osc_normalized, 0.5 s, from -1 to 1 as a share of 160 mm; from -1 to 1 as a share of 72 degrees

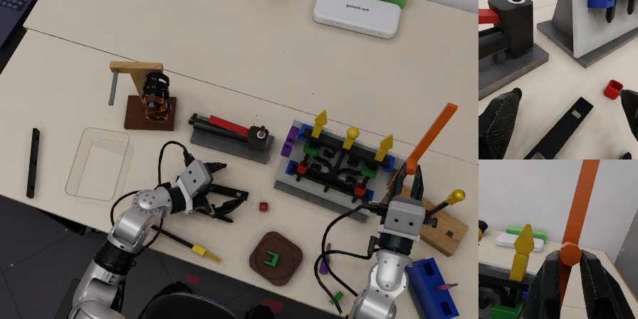R 392 -217 236, 99 5 14, 2 -98 21, 16. L 334 74 49, 64 -69 -34, -69 -71 14, 82. Camera 75 -34 922, 34 12 -93, 32 -95 0

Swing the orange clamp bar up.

[-0.004, -0.063, -0.004, 0.084, -0.009, -0.027, 0.61, 0.000, 0.000, 0.000, 0.000, 0.000, 0.000, -1.00]
